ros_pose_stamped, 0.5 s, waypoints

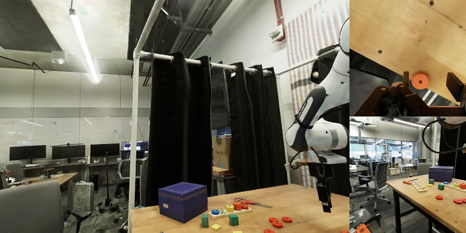R 368 -298 86, -1 1 -100, 36 -93 -1, 53. Camera -44 499 369, 91 -40 14, -40 -92 -5
pose: {position: {x: 0.3678, y: -0.2984, z: 0.0861}, orientation: {x: -0.983, y: -0.186, z: 0.005, w: 0.006}}
gripper: {position: 0.0533}

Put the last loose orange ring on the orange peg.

pose: {position: {x: 0.3296, y: -0.3135, z: 0.0588}, orientation: {x: -0.996, y: -0.093, z: -0.002, w: 0.004}}
gripper: {position: 0.0530}
